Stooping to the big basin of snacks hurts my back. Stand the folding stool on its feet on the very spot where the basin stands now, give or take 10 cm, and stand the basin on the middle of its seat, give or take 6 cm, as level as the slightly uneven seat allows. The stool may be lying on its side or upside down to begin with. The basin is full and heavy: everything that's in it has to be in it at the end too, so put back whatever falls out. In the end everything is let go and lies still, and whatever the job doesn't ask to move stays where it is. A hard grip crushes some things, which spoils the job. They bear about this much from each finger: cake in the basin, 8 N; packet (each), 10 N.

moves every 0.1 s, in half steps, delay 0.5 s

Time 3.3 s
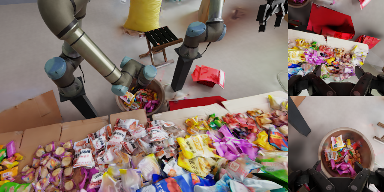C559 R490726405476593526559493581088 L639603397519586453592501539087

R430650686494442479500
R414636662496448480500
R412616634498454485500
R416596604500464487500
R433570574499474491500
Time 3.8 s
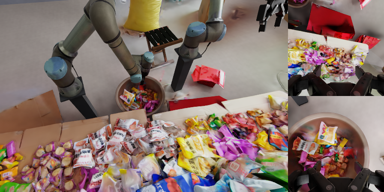C559 R493764451485599506507495600088 L639603397519586453592501539087

R457544543500484494500
R482520517499492497500
R495508503
hold
hold
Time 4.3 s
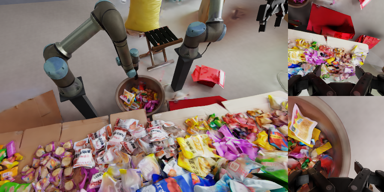C559 R475791484498600500470499595088 L639603397519586453592501539087

hold
hold
hold
hold
L486522479504508499500
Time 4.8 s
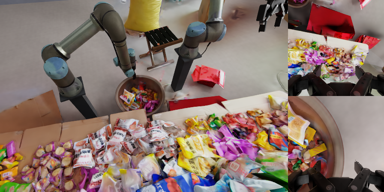C559 R472795488500600499465500594088 L639603397519586453592501539087

L444584424514532496500
L377674364529566494500
L396642395523554494500
L354690403529570494500
L304748425534590492500
L326722440531578493500
L325722496530580490500
L325738546532590491500
L347712547530580492500
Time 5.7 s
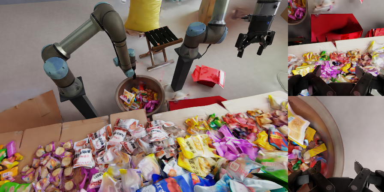C559 R472795488500600499465500594088 L622627379508592461600494508087

L390668573525566495500
L414638580521558494500
L418640590523558494500
L468558542509526499500
L495514511502506501500
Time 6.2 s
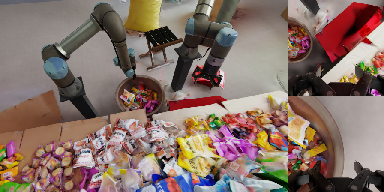C559 R471795488500600499465500594088 L580682374496599486580495441087

hold
hold
hold
L495504496
L481514488500502500500
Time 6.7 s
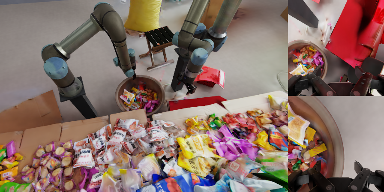C559 R471795488500600499465500594088 L564707388497600501554503416087

L458530474501504498500
L434548463501506498500
L414568454501508498500
L399590454500508500500
L390610458498510499500
L383632466499510497500
L381648478499512497500
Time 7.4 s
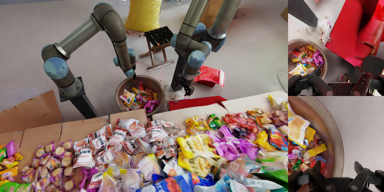C559 R471795488500600499465500594088 L560710385497600501553502415087

L385664494501510498500
L396672510500510500500
L409676522501510498500
L425672533499510497500
L442662539499510497500
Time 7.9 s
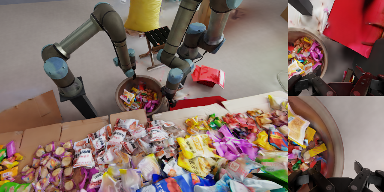C559 R471795488500600499465500594088 L536734376498600501546501411087

L458646541498508499500
L471622539500508500500
L483592535
L491556522
L496524511
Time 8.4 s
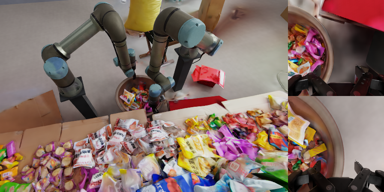C559 R471795488500600499465500594088 L515773379500600500539500408087

L497506503
hold
hold
hold
R502504501500500500493 L502504494500500500492
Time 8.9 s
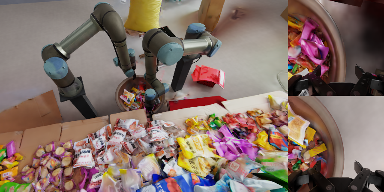C559 R471795488500600499465500594088 L510795386500600500535500406087

R503508499500500500493 L506508487500500500492
R503510499500500500483 L505512489500500500483
R501510498500500500489 L504512495500500500490
R502514501503500499483 L502516501500500500484
R500518500503500499492 L501518498500500500492
R503522499500500500493 L500522500500500500493
R503522499 L501522498
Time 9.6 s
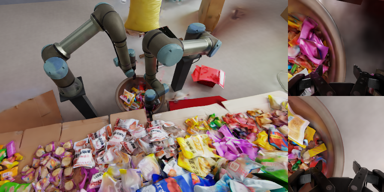C559 R472796488499600499465500594081 L510796386500600500535500406079

R503522499 L500522500
R498522499 L501522498
R500522500 L500522500
R500522500 L500522500
R502520501 L500522500
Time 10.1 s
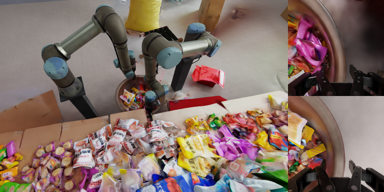C559 R472800488500600500465500594063 L510800385500600500535500406062

R502520501 L501520498
R502514501500500500493 L501516498500500500493
R500510500500500500493 L500510500500500500493
R501504498500500500485 L500504500500500500485
R501502498500500500491 L500500500500500500492
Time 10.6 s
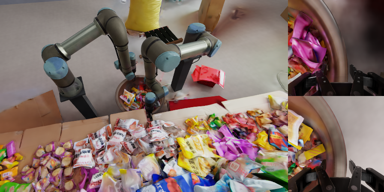C559 R472805488499600500465500594063 L510805385500600500535500406062

R502498501501500498484 L501498498500500500484
R500496500501500498491 L501496498500500500492
R500494500500500500460 L501494498500500500460
R498494499500500500460 L498494499500500500460
R502490501500500500460 L498490499500500500460
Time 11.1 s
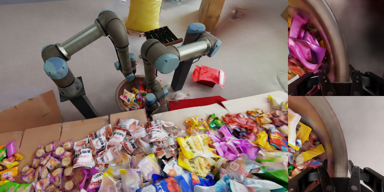C559 R472808488499600500465500594053 L510808385500600500535500406051

R504484501501500498460 L499486497500500500460
R506470502 L499472497
R504460501 L497462497
R506448502 L498448499
R506440502 L498442499
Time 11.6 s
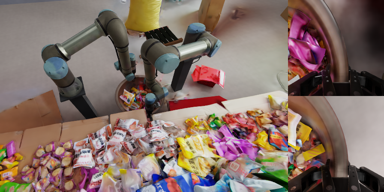C559 R471807487500600499465500594042 L510807385500600500535500406041

R506456502 L499458497
R504478501 L497480497
R506496502 L497498497
R506496502
R504496501 L497498497
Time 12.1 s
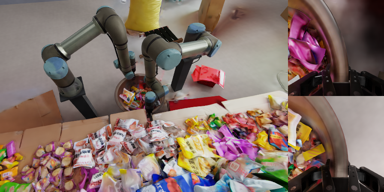C559 R471800487500600499465500594042 L510800386500600500535500406041

R504496501
R504496501
R506496502
R495496509 L488498505
R486496517 L479498512
R478496523 L471498520
R478496523 L471498520
R486496517 L479498512
R486496517 L479498512
R484496518 L477498514
R478496525 L471498520
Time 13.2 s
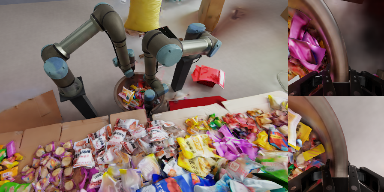C559 R469797489500600499465501594042 L508797387500600500535500406041

R478496523 L471498520
R478496523 L471498520
R478496523 L471498520
R478496523 L471498520
R478496523 L471498520
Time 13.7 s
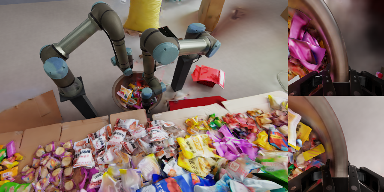C559 R464797493500600499465501594042 L504797391500600500535500406041

R478496523 L471498518
R478496523 L471498520
R478496523 L471498520
R478496525 L471498520
R478496523 L471498520
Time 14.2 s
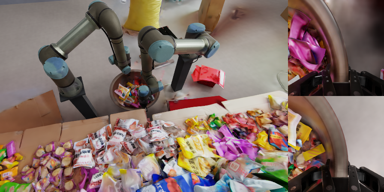C559 R458797497500600499465501594042 L498797396500600500535500406041

R486496519 L477498514
R486496517 L477498514
R483496520 L476498516
R478496523 L471498520
R478496525 L471498520
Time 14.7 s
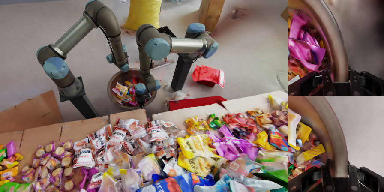C559 R453797502500600499465501594042 L492797400500600500535500406041

R478496523 L471498520
R478496525 L471498520
R478496523 L471498520
R483496520 L476498516
R483496520 L476496516
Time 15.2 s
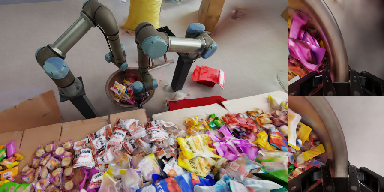C559 R448797506500600499465501594042 L487797404500600500535500406041

R483496520 L474496517
R478496525 L471498520
R478496523 L469498520
R478496525 L471498520
R478498523 L471498520
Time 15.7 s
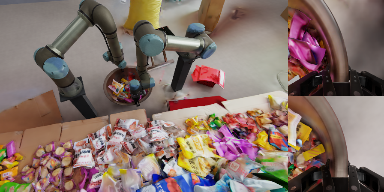C559 R442797510500600499465501594042 L482797409500600500535500406041

R478498525 L471498520
R484498518 L477498514
R484498518 L477498514
R482498517 L476498516
R476498522 L471498520
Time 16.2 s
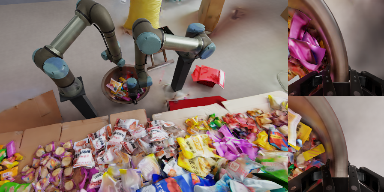C559 R437797515500600499465501594042 L476797413500600500535500406041

R476498522 L471498520
R478498523 L471498520
R478500523 L471498520
R476500522 L471500520
R481500519 L474500515
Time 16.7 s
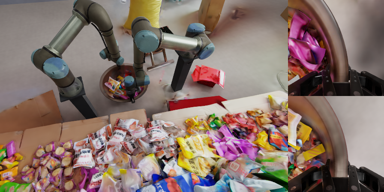C559 R432797519500600499465501594042 L471797417500600500535500406041

R481498519 L476498516
R481498519 L476498518
R476498524 L471498520
R476500522 L471498520
R476500522 L471500520
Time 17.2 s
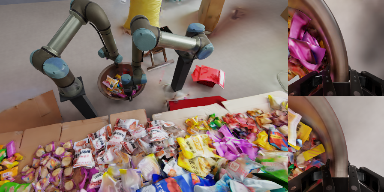C559 R426797524500600499465501594042 L465797422500600500535500406041

R476500522 L471500520
R474498523 L471500520
R484498518 L479498514
R482498517 L479498514
R482500517 L478498516
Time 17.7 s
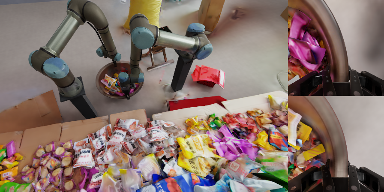C559 R421796528500600499465501594042 L460796426500600500535500406041

R476500524 L471498520
R476500522 L471500520
R474498523 L471500520
R476498524 L471500520
R476498522 L473498521
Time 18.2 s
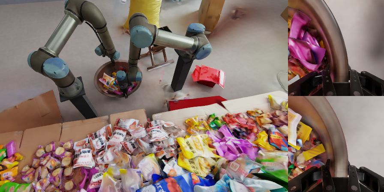C559 R416796532500600499465501594042 L455796430500600500535500406041

R485500516 L479500514
R482498517 L479498514
R481500519 L476500516
R476498524 L472498523
R476500522 L473500521
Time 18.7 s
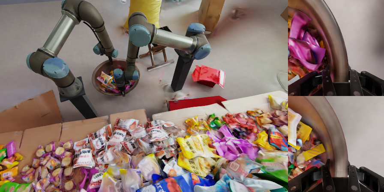C559 R410797537500600499465501594042 L449797435500600500535500406041

R476498522 L473498521
R475500521 L471500520
R476498524 L471498520
R480500519 L476500518
R481498519 L476498516
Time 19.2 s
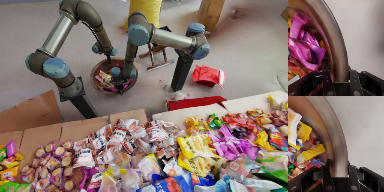C559 R405797541500600499465501594042 L444797439500600500535500406041

R480500519 L476500518
R476498522 L471498520
R476500522 L473500521
R476498524 L471498520
R476500524 L473498521
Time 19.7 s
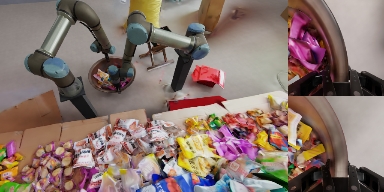C559 R400797545500600499465501594042 L439797443500600500535500406041

R474498523 L471498520
R482498517 L479500514
R482500517 L479500514
R482502517 L478502516
R476504524 L473504521
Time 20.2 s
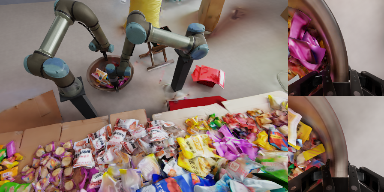C559 R394797550500600499465501594042 L433797447500600500535500406041

R474504523 L471504520
R476504524 L473504521
R475504521 L471504520
R476504522 L473504521
R482502517 L478502516
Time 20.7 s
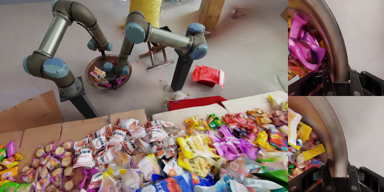C559 R390797553500600499465501594042 L428797451500600500535500406041

R486510517 L481510513
R485518514 L482516511
R483524516 L479524514
R488518513 L484518512
R491518510 L487520509
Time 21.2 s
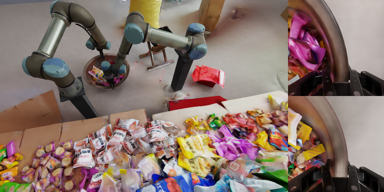C559 R384798558500600499465501594042 L423798456500600500535500406041

R495520509 L490520505
R496520507 L492520504
R498516506 L495514503
R499510504 L496508501
R499506504 L496506501
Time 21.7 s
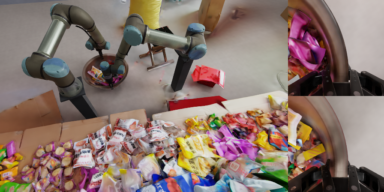C559 R380802561500600499465501594042 L419802459500600500535500406041

L496502501500500500524
L496500501500500500524
L497500501500500500524
R501500503502500501460 L500500500500500500519
R502500501502500501460 L500500500500500500505
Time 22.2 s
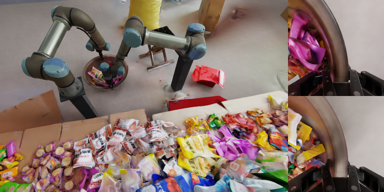C559 R380806561500600499465501594042 L418806459500600500535500406041

R501500503502500501460
hold
hold
hold
hold
